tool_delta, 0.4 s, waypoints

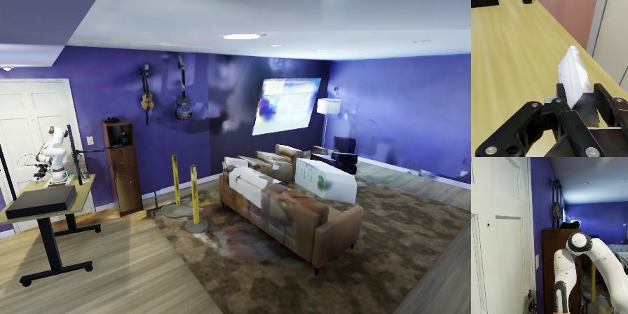R -2483 1220 2837, 2 39 -92, -100 -1 -2, 36. Camera 1035, 0 31 95, 100 0 0

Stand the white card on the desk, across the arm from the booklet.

R486512528509501498499
